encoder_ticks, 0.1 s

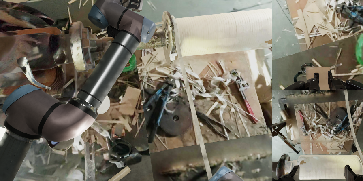R joints 44 -128 110 -94 -70 -41, 372 -463 442, 50 -1 -87, 2 100 0, 88. L joints 53 -22 18 -93 -82 -111, 839 -8 115, 19 5 -98, -95 26 -17, 19. Camera 123 -5 1153, 34 -4 -94, -11 -99 0
2547,596,3296,977,1256,1586,88,2655,1799,2251,989,1117,787,19

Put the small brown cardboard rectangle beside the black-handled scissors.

2547,596,3296,977,1256,1586,88,2653,1862,2216,999,1090,1038,0
